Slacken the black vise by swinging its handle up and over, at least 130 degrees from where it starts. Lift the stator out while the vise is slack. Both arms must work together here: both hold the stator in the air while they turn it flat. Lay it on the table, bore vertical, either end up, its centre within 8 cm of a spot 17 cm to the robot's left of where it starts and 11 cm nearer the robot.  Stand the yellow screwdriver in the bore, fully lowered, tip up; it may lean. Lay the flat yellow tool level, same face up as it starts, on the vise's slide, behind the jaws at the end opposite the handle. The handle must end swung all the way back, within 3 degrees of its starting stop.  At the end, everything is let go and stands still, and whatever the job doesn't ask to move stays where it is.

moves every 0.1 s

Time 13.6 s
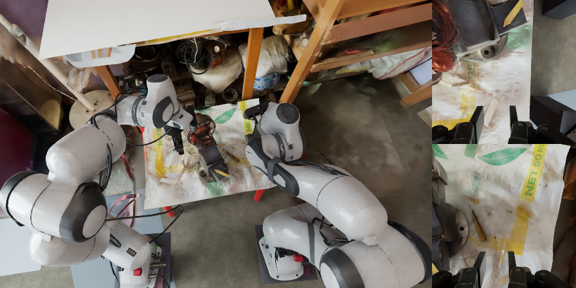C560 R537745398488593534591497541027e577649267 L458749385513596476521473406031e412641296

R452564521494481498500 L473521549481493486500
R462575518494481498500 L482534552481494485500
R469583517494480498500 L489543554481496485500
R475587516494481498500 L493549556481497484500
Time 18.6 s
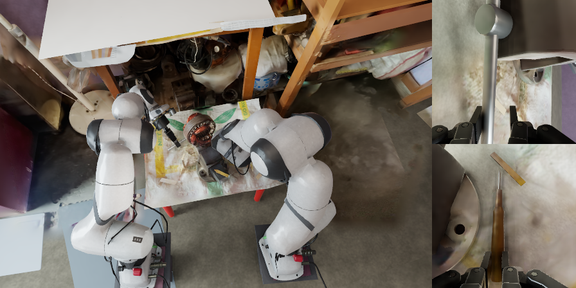C560 R520805404481596518568500574015e545649334 L448798418559555441524418448031e419688365

R516490506499505500490 L503447497477470507500
R530487507499510500490 L505444498472469508500
R537490506499520501490 L509442499466468509500
R539492504499527501490 L512442500461468510500
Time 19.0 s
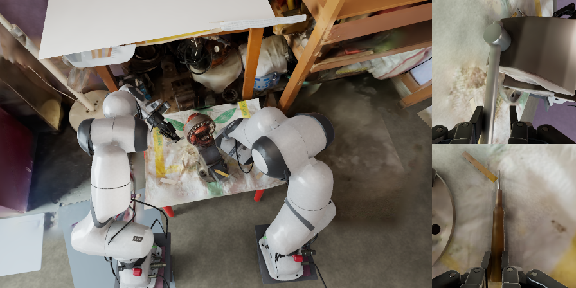C560 R527804408484597520576499565015e546649334 L448787421572549450547414482031e416681362

R527498498499521501490 L516443502455469511500
R514503494499513501490 L519444503452471512500
R505505493500507501490 L524447505449473512500
R502507494500503500490 L528449509448475511500
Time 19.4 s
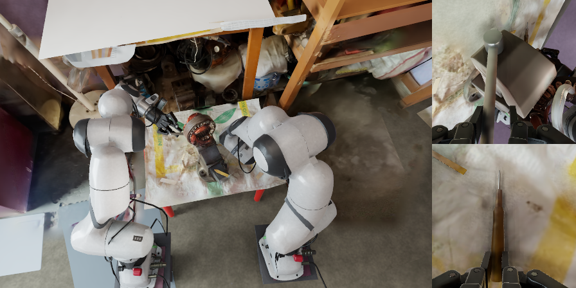C560 R532805408486597522585500553015e547649335 L453775423581539456557427538031e415679360

R501506497 L532455514449478510500
R500505499 L535461519451480510500
R500506499 L537469524456484511500
R500506499 L540476527460488513500
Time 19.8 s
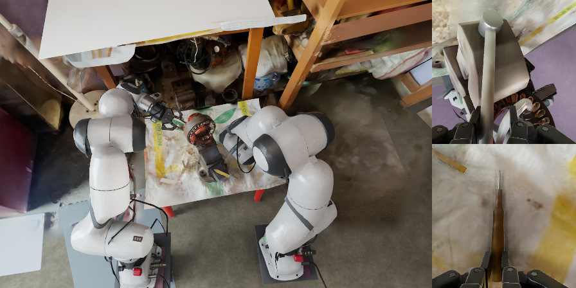C560 R532805407486596523585500553015e547650336 L461767427586530459550464579031e416679360

R500506499499500500517 L541484530464491514500
R500505499499500500517 L542490531466492514500
R500502499499500500517 L542498532468493513500
R500498500499500500509 L541505533469493513500
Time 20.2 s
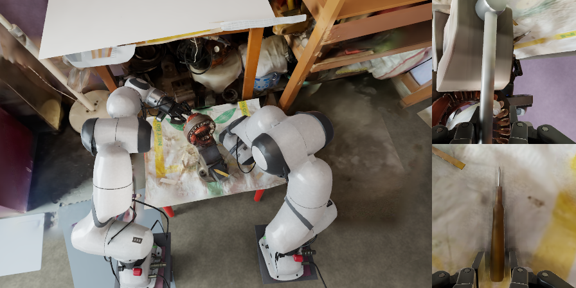C560 R533806407487597522585500553031e547650336 L472764433586529458543503590031e419683362

R499481501 L539513534470492514500
R499466501 L538519534471492514500
R499455497500501501508 L535528532471491512500
R497448488499501503508 L531535530471491510500
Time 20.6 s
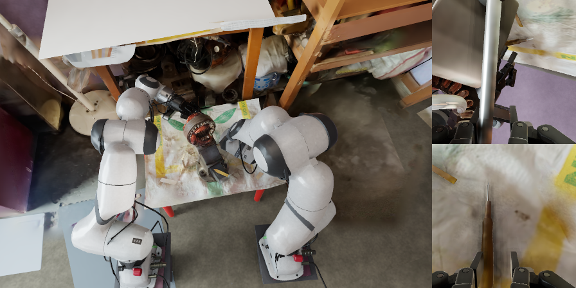C560 R534801413490597524584495554036e548648333 L482767439586527457532537587031e422691366

R495458480498501504506 L523536526476492507500
R495471476497502505500 L515534522481494505500
R496484475497502505500 L507527518489496503500
R496492478497501504500 L501519516495498501500
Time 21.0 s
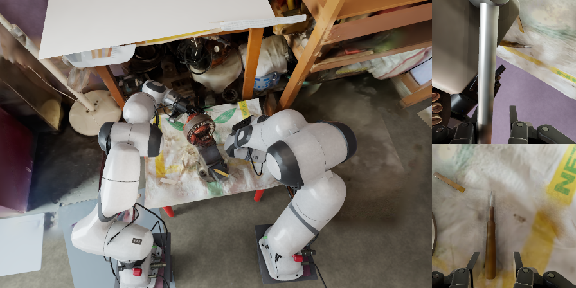C560 R533793412489596525585497553039e555644325 L488774441587523457524556579031e423699369

R497495481497500503500 L498512515
R496495484497501503500 L496509514
R497494487497501503500 L496507513
R497494492 L495507513
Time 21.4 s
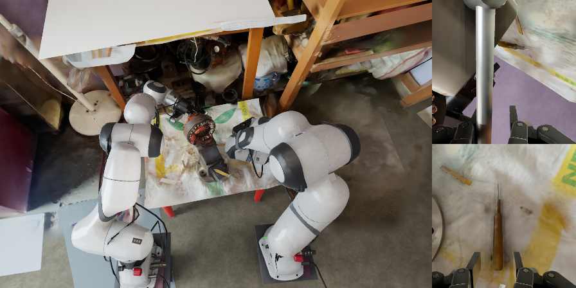C560 R532793408487597522585500552039e556644323 L489775442587523457524558578031e423701369

R499495496 L495506513
R500497499 L496504512
L499500510
R501502501 L501496509503500501500
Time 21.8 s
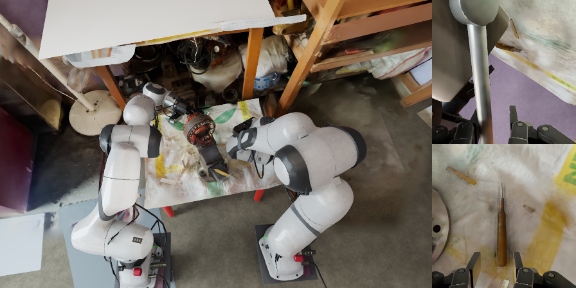C560 R532791407485597522585501552039e558643321 L487778443588521457524558578031e422705370

R501502502 L501495508503500501500
R501502502 L501494508503500501500
R501502502 L500494507503500501500
R501502502 L500494507503500501500
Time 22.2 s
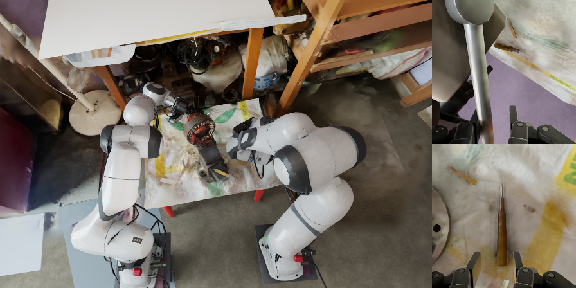C560 R532791407485597521585501553039e558643321 L487778444588522457524558578031e422706370

R501502502 L500494506
R501502502 L501494504
R501502502 L502495502
R501502502 L502497500
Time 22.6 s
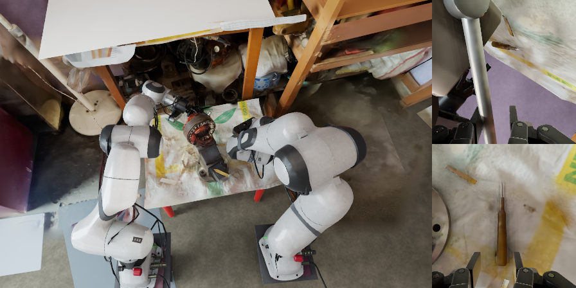C560 R532791407486597521585501553039e558643321 L487777445588523458523557579031e421706371

R500502502 L502497499
R500501503 L502498498
R500500503 L502498497
R499499503 L502498497
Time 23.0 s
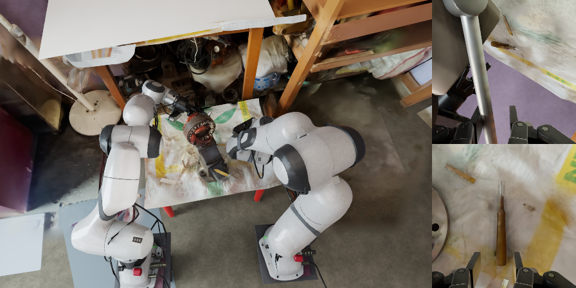C560 R532792407486597521585501553039e558643322 L487777446588523458523556579031e421706371

R499499503 L502499497
L502499497
L502499497
L502499497
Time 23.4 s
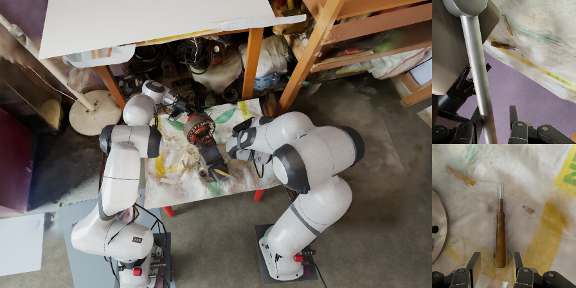C560 R532792407486597521585501553039e558643322 L487777446588523458523556579031e422706370

L502499497
L502499497
L500499497
L499499498
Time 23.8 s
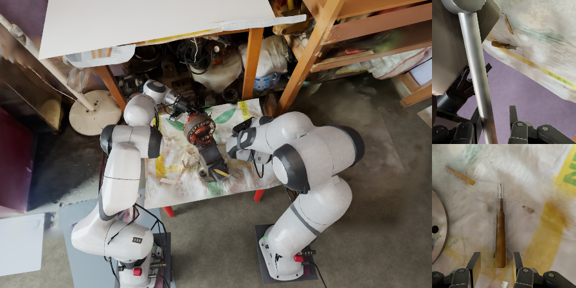C560 R532792407486597521585501553039e557643322 L488777445587523457524556579031e422706370

L497499499
L497499499
R491490500501502499520 L491498502
R483481500501503498520 L485496505
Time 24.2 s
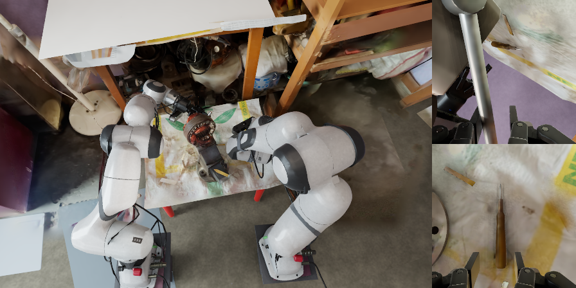C560 R531791408487597521585500552047e558643322 L487777446587524458523556579031e422706370

R475471500502504499517 L479494508
R472463498504505501508 L475492510
R472459495506504502500 L467490499502497500530
R482468493504502502500 L467491490503495500530
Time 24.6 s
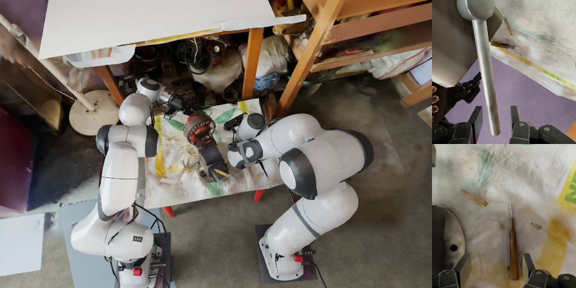C560 R522783410489596527587496549060e561642318 L480775448588525460520556580038e419704370

R484469491505501502500 L459487475506491500527
R492480490503501502500 L467487472507492500518
R488476488507500503500 L459481461509487501509
R484471488511499504500 L452477452511484502500
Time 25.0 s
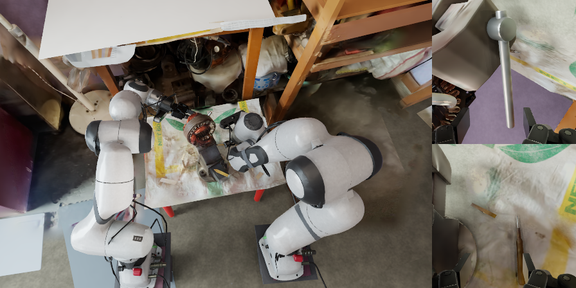C560 R517776410487594533588495548060e564641312 L468771444591528470512552585061e416689365

R478464489515498506500 L448473441514480502500
R476460489517497508500 L448470431515477503500
R476459491517497509500 L457470419515473503500
R477458493517497510500 L467475407514470502500
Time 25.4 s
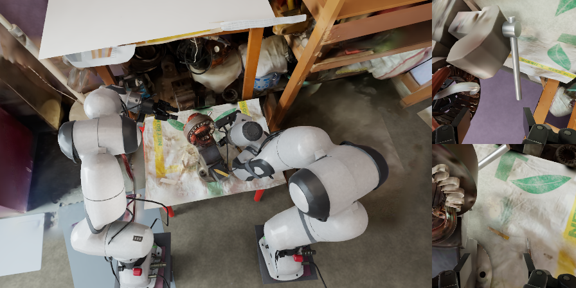C560 R508766410479586547587495549060e564640305 L449757439593537496491532594061e413664347

R478459496515497511500 L482484397512468501500
R478459499513498512500 L495495387510467500500
R479462503509499513500 L517507389507472499500
R480465506506499513500 L534514394504477498500
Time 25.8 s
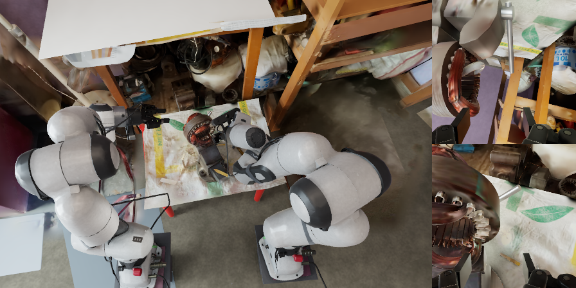C560 R501754412468576556587499550060e564640301 L444746423588536530462515591061e410645316

R481476508504499512500 L549516408503481499500
R481484512502499511500 L553502436507483502500
R485492509501499507500 L537491465507488503500
R489499506500499504500 L520488482506493503500
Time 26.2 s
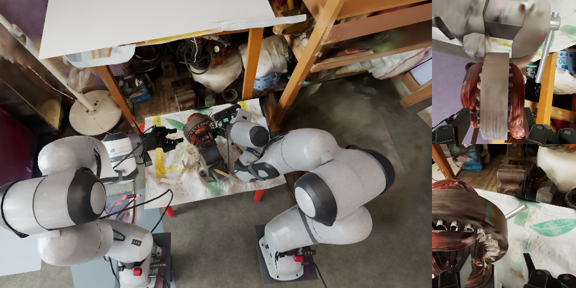C560 R497749414461572558586506550060e567640303 L458749404583535544449514585061e409640294

R492501504 L505490493505496502500
R494500502 L498494500504497502500
R496499501 L499498502503498502500
R496498500 L500499503503499502500
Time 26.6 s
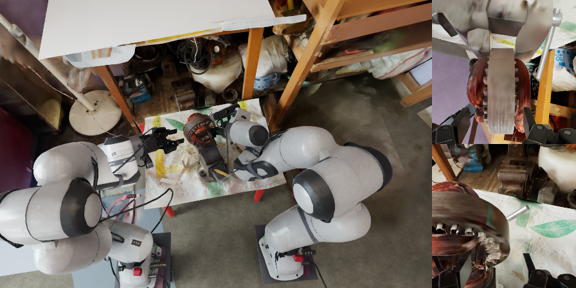C560 R496750415461571558586507550060e566640305 L458748403581534547447512584061e408640289

R497499500 L501499502
R498500500 L502499501
hold
hold
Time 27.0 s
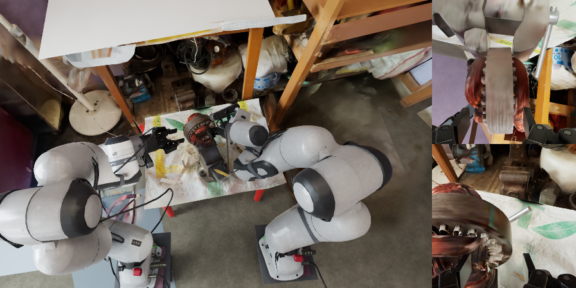C560 R495750415460571558586507551060e566640306 L458748403581535548446510584061e408640289

hold
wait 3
R493511510499500499500 L507504505
R485522521497500498500 L514507511
R481530527496500498500 L519510514
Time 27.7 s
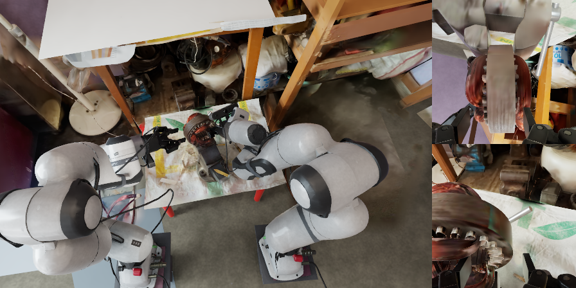C560 R494752417460572557586507551060e564640309 L461747404581534548446510584061e408640290

R479535530496500498500 L521513517
R482530525497501499500 L516513518
R485523519 L512512518
R490514512 L506510516
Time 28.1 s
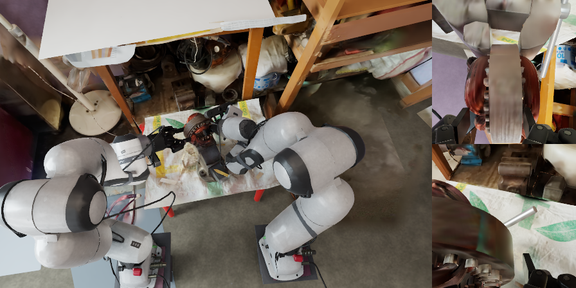C560 R490760423461574555586508550060e557643320 L465749406581534548446510584061e410640293

R494506506 L503508513
R498501503 L501507511
L500506510
R500499500501499499460 L500505510500500500460
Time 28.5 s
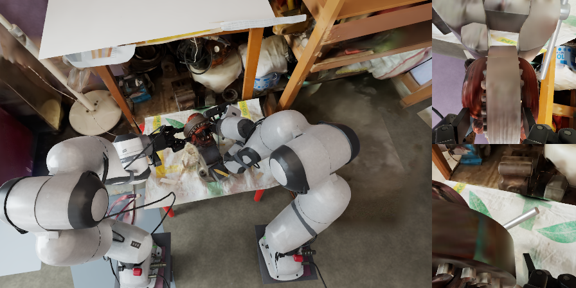C560 R489761424461574554586508550058e556643323 L466750406581534548446510584059e411640295

R500499500501499499460 L500505510500500500460
R500499501501500499460 L501504508500500500460
R503499502500500499460 L501503506500500500460
R501498502500502501460 L502503501499501500460
